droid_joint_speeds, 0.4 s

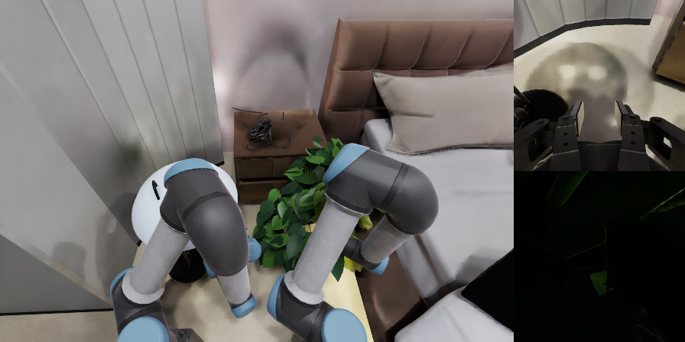R joints -217 -57 139 -206 -74 -12, 520 -395 235, 59 -11 -80, -32 -94 -11, 36. L joints -242 -53 142 -177 -41 -93, 454 82 197, 66 37 -66, 50 -86 2, 36. Camera -105 -23 1187, 68 -3 -73, -4 -100 0

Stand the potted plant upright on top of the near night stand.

[0.00, 0.00, 0.00, 0.00, 0.00, 0.00, 0.58, 0.10, 0.19, -0.12, -0.67, 0.01, 0.69, 0.58]
